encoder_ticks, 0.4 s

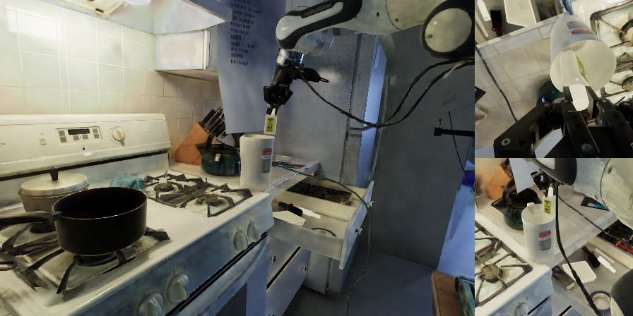R joints 13 26 -43 -77 21 114 -11, 708 -244 490, 29 -9 -95, 31 95 0, 23. Camera 275 661 514, 52 -83 -21, -84 -55 7
2196,2340,1562,1176,2287,3344,1927,23

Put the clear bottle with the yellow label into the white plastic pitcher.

2151,2422,1582,1326,2309,3265,1971,0
